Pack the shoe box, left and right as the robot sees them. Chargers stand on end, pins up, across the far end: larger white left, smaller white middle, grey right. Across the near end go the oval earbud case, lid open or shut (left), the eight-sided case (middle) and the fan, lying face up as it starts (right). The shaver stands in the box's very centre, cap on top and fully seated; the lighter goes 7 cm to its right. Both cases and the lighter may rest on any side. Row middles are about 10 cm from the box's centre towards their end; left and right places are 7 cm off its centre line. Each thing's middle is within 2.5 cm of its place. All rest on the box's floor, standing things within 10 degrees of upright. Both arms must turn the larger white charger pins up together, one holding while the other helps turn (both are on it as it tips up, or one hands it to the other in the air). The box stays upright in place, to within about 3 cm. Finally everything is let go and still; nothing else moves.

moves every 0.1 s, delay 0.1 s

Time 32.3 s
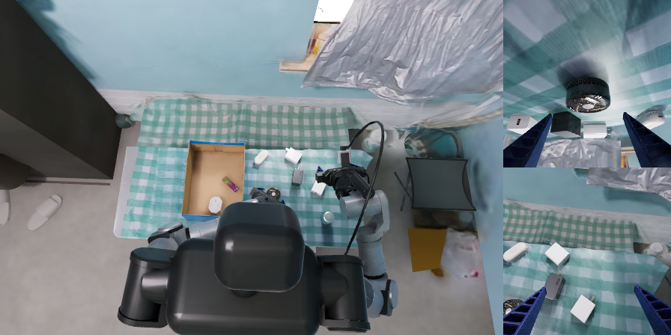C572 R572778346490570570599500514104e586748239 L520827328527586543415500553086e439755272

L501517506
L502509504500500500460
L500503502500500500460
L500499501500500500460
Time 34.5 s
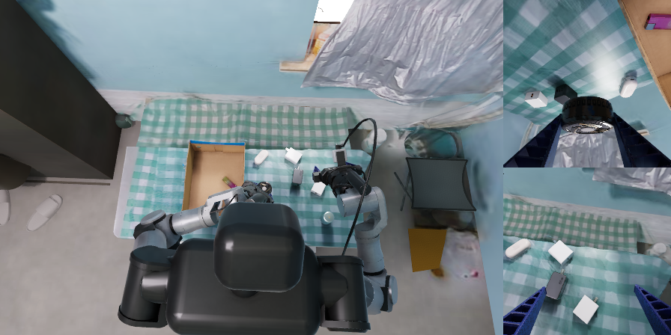C572 R567782348487573567598499520104e586748243 L507797326528590534427497568060e424749281

R473518510497492498500 L474493499498518503490
R473519510497492499500 L474492500498518503490
R474519510498492499500 L474493499498518503490
R474519510498492499500 L475493500498518502490e475485500
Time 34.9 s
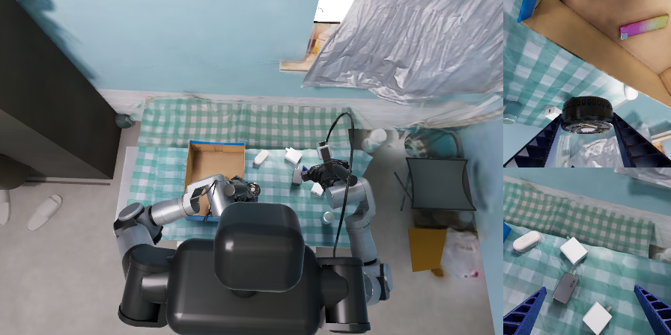C572 R557789352482576563595497531104e583749249 L496794324531592521449497586060e411741285

R473519510498492499500 L474495499498518501490e476486497
R473518510498492499500 L472498499498517500490
R473519509497492499500 L470503499498517501490
R474518510498492499500 L471505498498517500490
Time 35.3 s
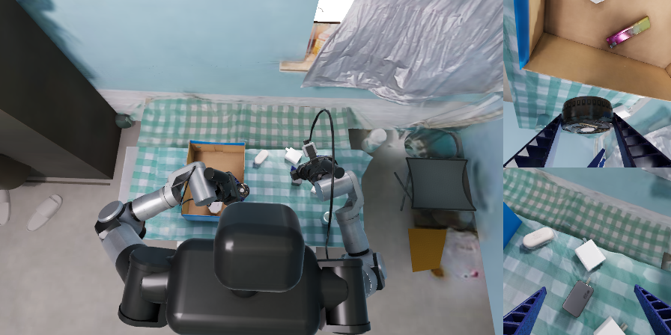C572 R546797356476578558591497542104e580750256 L485793323535593509476500597060e401735284

R473518510498492500500 L474509497498517499490
R473519510498492500500 L475513496498517499490
R473519510498491500500 L481520494498517499490
R473519509498491500500 L487525495498517498490
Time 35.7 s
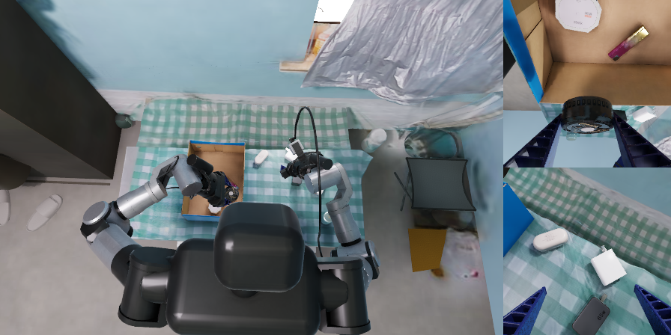C572 R536805360469580552584497554104e575750264 L476797321538592497505501600060e396731283

R473519509498492500500 L494529493498517497490e509510499
R473519509498492500500 L500529494498517497490e514513502
R473519509499492500500 L502528493498517496490
R473518509499492500500 L502528495498517496490
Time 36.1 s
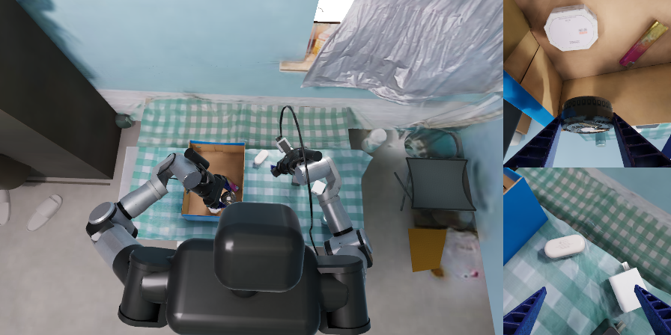C572 R525812365464581547577498563104e570749272 L476808318540590484533501594060e400734284

R473519509499491500500 L502529496498516495490
R475518510499492501500 L502528496498516495490
R485512505499496501500 L499518497499509497490
R490507503499497500500 L500516499
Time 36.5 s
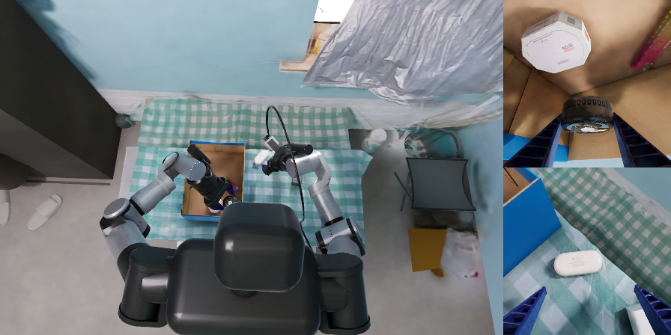C572 R516819368459581542571499571104e565747279 L476818316542587474553500585060e407737287

R490506503500497500500e499494510 L500519499
R490505503500497500500e499494510 L500520497
R495506501 L499516498
R495504502 L500513498
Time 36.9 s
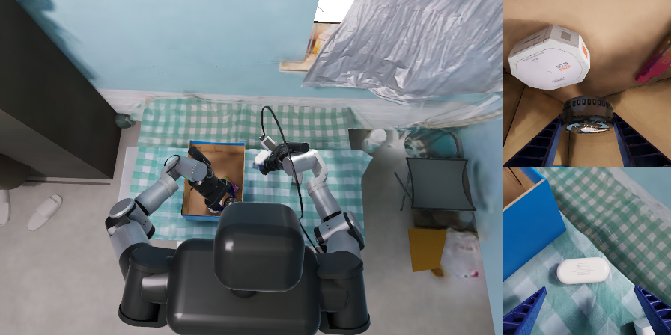C572 R514821369458581540568499573104e563745282 L477824316543587474553499585060e410739287

R493502501500498501500 L499512498499500500490
R495502502 L499510498
R496502502 L500508498
R495502501e502495506 L501507498
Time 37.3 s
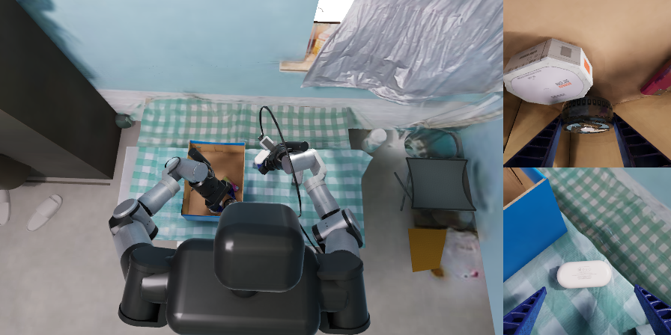C572 R512822370456581539567500574104e562745284 L477827316543587474553500585060e412740287

R495501501500499500500e503495506 L500508498
R499502501 L500508499
R498501501 L500506498
R498501500 L499503499
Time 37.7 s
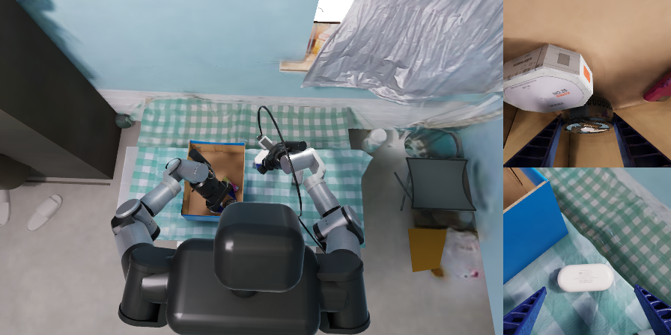C572 R511823370456581539566500575104e562744285 L477829316543587474553500585060e413741287

R497500500 L499502499
R498500500 L499502499
R498500500 L500502499
R498500500 L500502499
R498500500
hold
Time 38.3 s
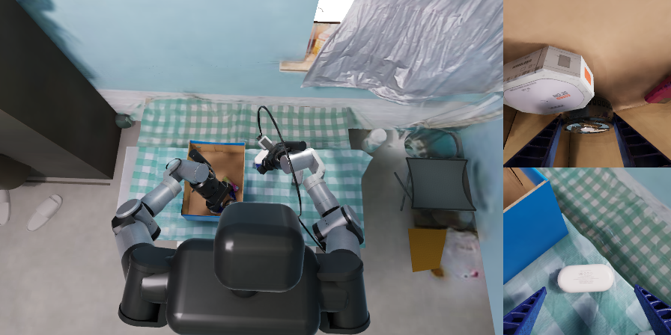C572 R511823370456581539566500575104e562744285 L477830316543587474553500585060e413741287

hold
hold
hold
R496511500500499500500 L500500500500501500514
R492522501500498500500 L500500500500501500512
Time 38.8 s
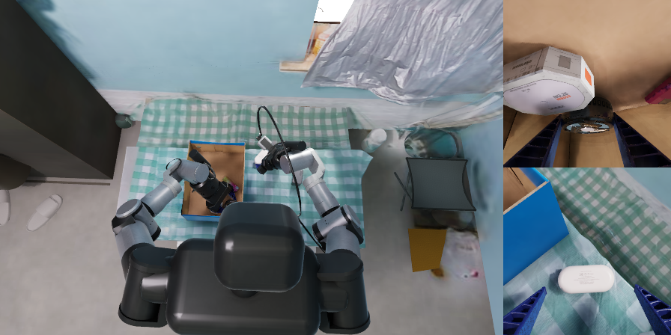C572 R510824370456581539565499576104e560743286 L477830316542587473553500585061e413741287

R494523501 L500500500500501500510
R497518503
R499510503499501500460
R501503501499501500460
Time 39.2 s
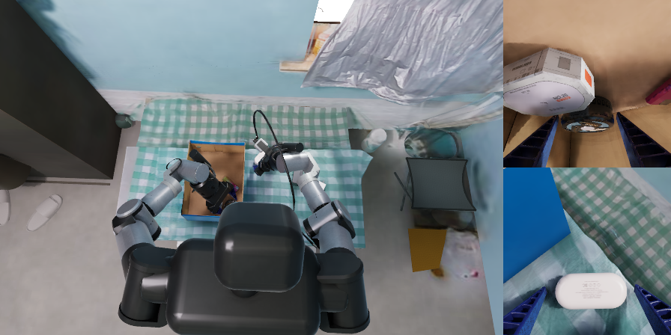C572 R507831371455581538564500576097e555742289 L477830316542587473554500584071e414741287

R501500501500500500460
R501500500500500500460
R501499500500500500460
R501499501500500500460
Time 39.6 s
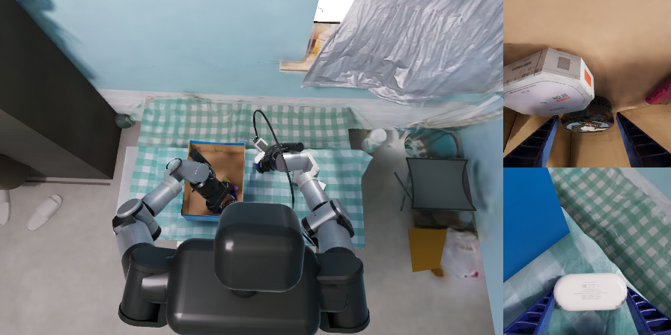C572 R507831371455581538565500576078e554741289 L477830316542587473554500584071e413740287

R502496500 L497485502
R502492498 L495470504
R500494498 L496477505
R499494498e511499500 L498477504
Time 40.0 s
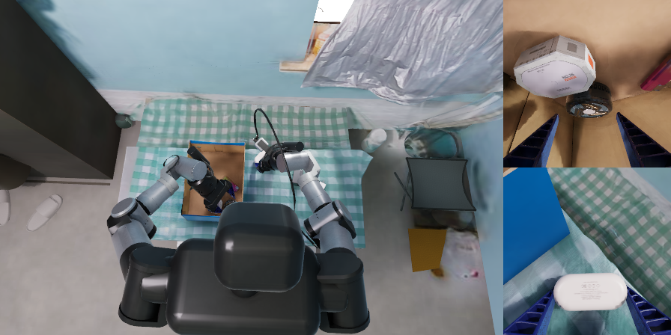C572 R508829371455581538565500576078e557742289 L475823317542587473554500584071e409738288

R501493498500501500490e513498500 L495472503
R500492499 L495470506
R499495499 L498481504
R500496498500501499490 L498485503
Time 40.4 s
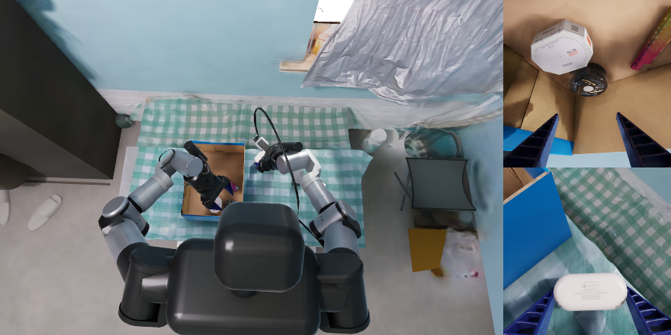C572 R508827370455581538566500576078e560742288 L474813318542587473554500584071e405735288

R501496498 L497484502
R500496498 L497484504
R501497499499501500490 L498486503
R501497499 L499489502
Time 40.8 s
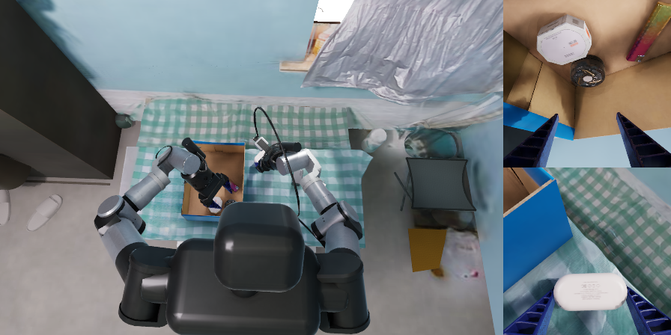C572 R508825370457581539567500574078e561742287 L473809318542587473554500584071e403733288

R500497499 L499491502e498500498
R501498500 L499492502
R501499499e506497502 L500493501
R501498499e507497502 L500493500
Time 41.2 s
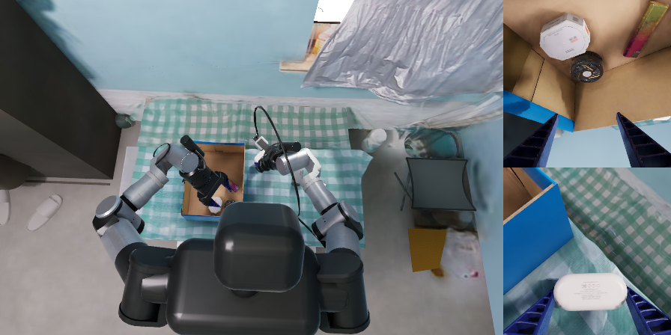C572 R508825369457582539568501574078e562742287 L472805318542587473554500584071e402732288

R500497500 L498493501
R499498500 L499495501
L499497501
L500498501
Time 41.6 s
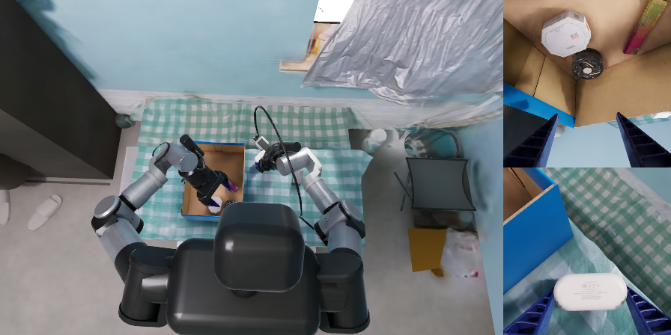C572 R508824369457581539567501574078e563741288 L472804318542587473554500584071e402732288

L500498501
L500498501
L500498501
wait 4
R502500487499508499490
R503500474497516498490
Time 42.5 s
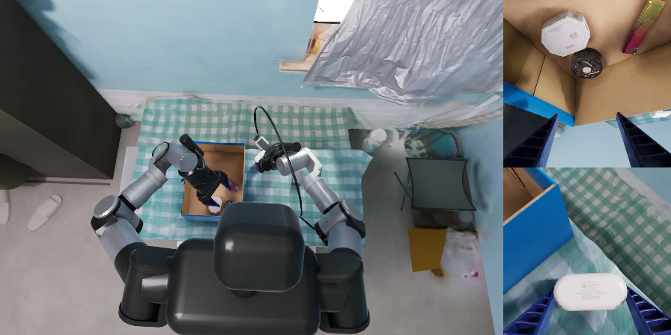C572 R509824368460582541572500570078e564743285 L472803319542587473554500584071e402732288

R500501466497516498490
R499499468499517499490
R499499467500517500490
R498499466499517500490
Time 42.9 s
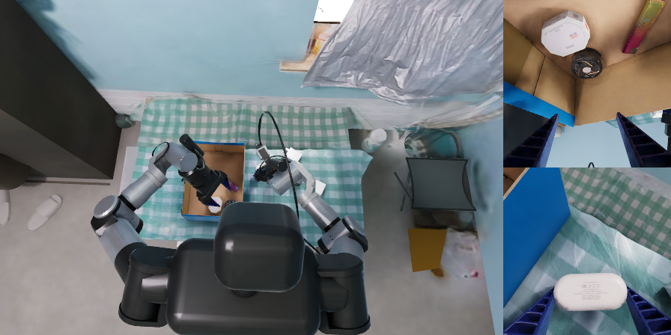C572 R510824357473584547586500551078e566749275 L472803319542587473554500584071e402732288

R500500467500517500490
R499500467501517500490
R500502466501517501490e494510470
R499501467502517501490e495507472
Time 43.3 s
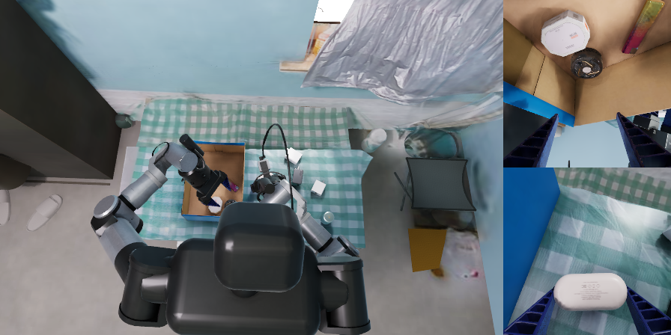C572 R511824342488584553597500522078e562755260 L472803319542587473554500584071e402732288

R501503468502516500490
R498503471502514501490
R499503479502510501490
R499507485501505501490e504500495
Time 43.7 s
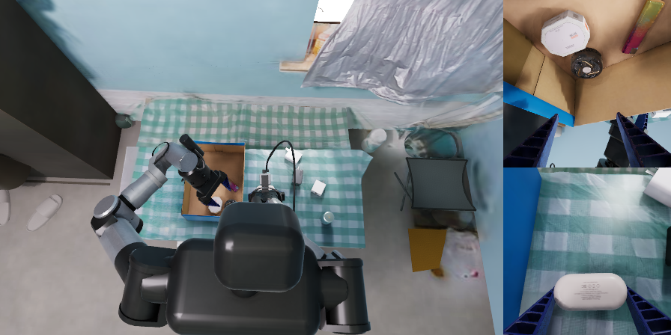C572 R512825331499582558600499502078e560757250 L472803319542587473554500584071e402732288

R500509489500503501490e508499503
R502510492
R501508493501501499490
R501507494
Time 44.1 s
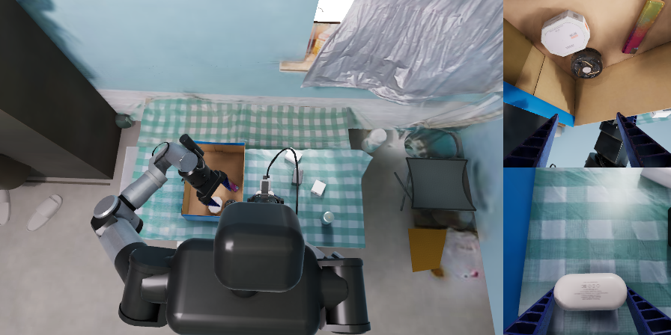C572 R512828328501581559600500499078e561757249 L472803319542587473554500584071e402732288

R499506494500501500490e504499504
R499505495e506498507
R501506496500501500490
R501506495
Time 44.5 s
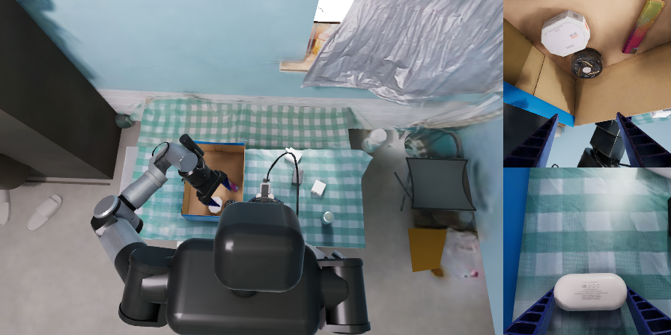C572 R512830326501581559600500497078e562757250 L472803319542587473554500584071e402732288

R501504497
R500502499
hold
hold
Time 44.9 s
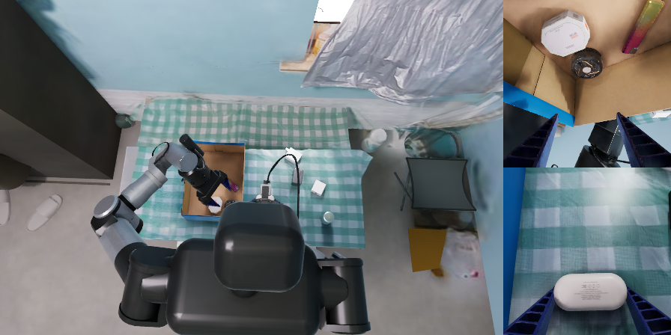C572 R512831325502581558600501496078e562757249 L472803319542587473554500584071e402732288

hold
R500499500500500499527 L501500500
R499498500500500500527 L501499500
R499494499500500500522 L504497500
R500492499500500500505 L507496501
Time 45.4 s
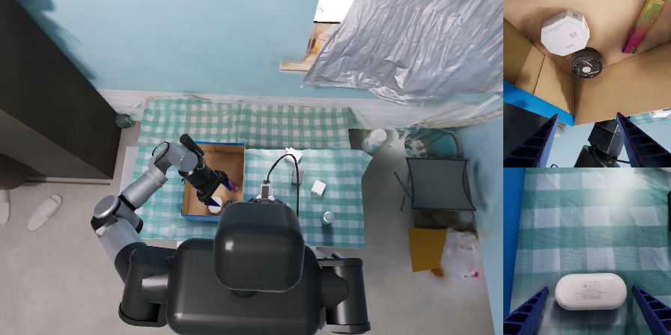C572 R512830325502581559600500496103e562757249 L472803319542587473554500584071e402732289

R502482497e511497505 L510494501500497501500
R504473495500499500500e514497505 L513494501500495503500
R509469504502497500500 L517492502501495503500
R517472509502498500500 L521490502501495502500
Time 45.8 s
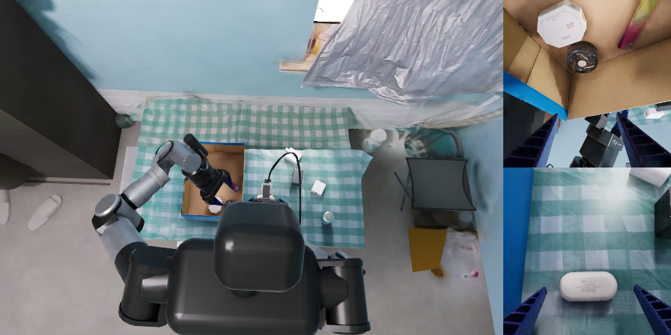C572 R514821324501581559600500498103e567756251 L477800320541588476548502588071e403731290

R522473514502498500500 L522490502501495502500
R522476517502498501500 L523492502501495503500
R525478519503498501500 L524494502501495502500
R525479519503498500500 L524495502501495502500
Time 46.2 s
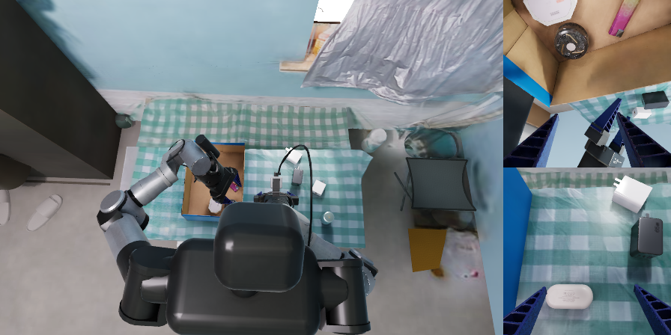C572 R524812330499579561600501501103e576753252 L486796321539590481539503592071e407732293

R515487512 L514497501
R515488512502499500500 L515501500501498501500
R522485513501498500500 L518506502501495502500
R528480518502498500500 L524507501501495502500
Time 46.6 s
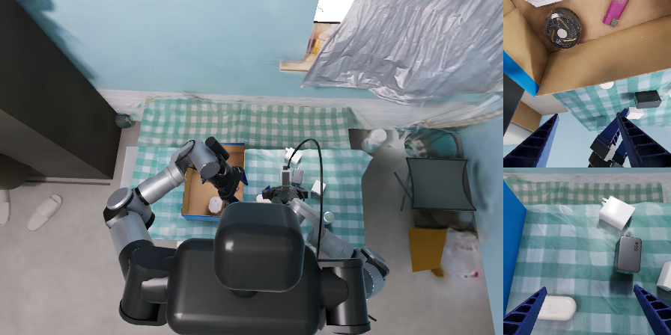C572 R532806335498578563600501503103e583749254 L493796322538591484533502594071e411733294

R515487512 L514504501500497502500e514507501
R517487510502499500500 L511509501500497501493e512509498
R523483510502498500500 L512516503500494502493
R530479514503498499500 L515520500500494503500
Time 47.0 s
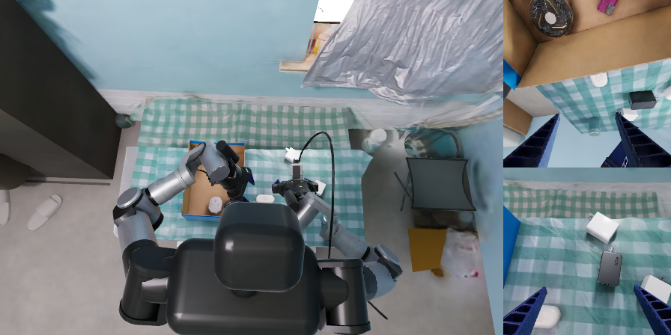C572 R540800340496576565600501506103e591744254 L499800323536592488527502596065e417736295

R516488507 L509513500500496502500
R518488506501499500500 L507513500500496501495
R524484506501498501500 L509519502501494502495
R531478510503498499500e521480491 L511523499500494502500
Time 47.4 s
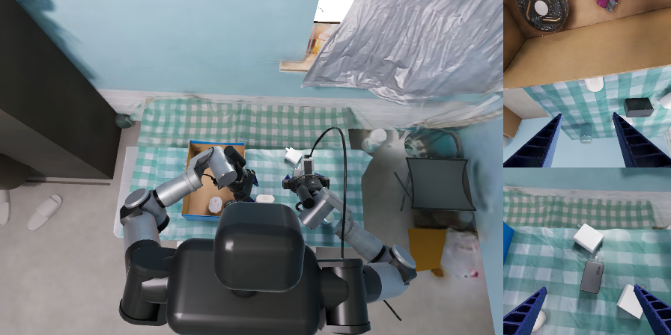C572 R549794343494575566600501508103e598737253 L503806324535593492520501598060e421738294

R517487504e510491493 L506515499500497501500
R518487502501499500500 L505515499500496502495
R524483502501498501500 L508520501500494502495
R530480505503499499500 L509522498500494502500
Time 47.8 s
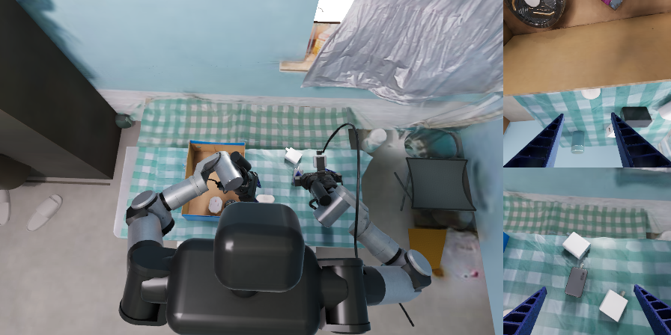C572 R558787345492573568599501511103e605730251 L506812324534594495514501599056e425741293

R519488502 L504516499500496502500
R514491501501499500500 L505513498500497501500
R514490501 L504513500500497501500
R515490501501499499500 L504513498499497501500
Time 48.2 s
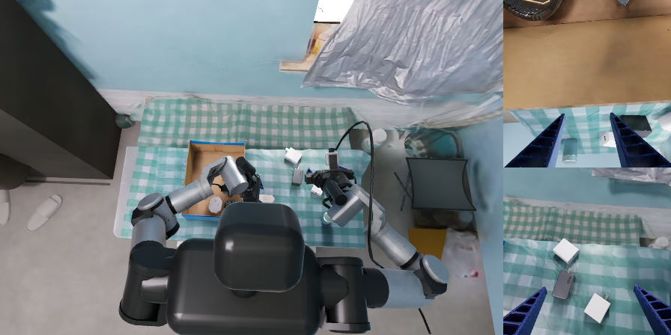C572 R566782346491572569599501512103e610722248 L508817324532595497508500600056e428743292

R512492500 L503510500
R509494500 L502509499500498501500
R507495500 L502508499
R506496500500499500500 L502507498
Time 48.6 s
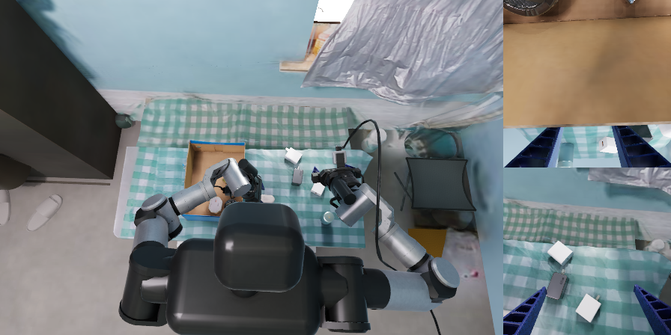C572 R569780346491571570599500513103e613718247 L509820324532595498506500600056e430743291

R506497500 L501506499500499500500
R507497500e501498496 L501506499500498501500
R506497500e501499495 L501506498
R505497500501500500500 L502506498
